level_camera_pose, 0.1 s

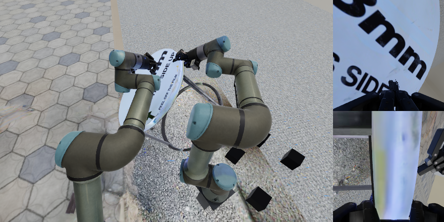R 64 598 866, -69 61 40, -68 -73 -6, 47. L -55 602 857, 57 54 63, -37 -51 77, 1. Camera 1321, 0 77 63, 100 0 0
R516649467431561540432427494047 L486650464557554563463449577001

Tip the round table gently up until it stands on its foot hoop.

R517650467431561540432427495032 L486650464556554563463448577000
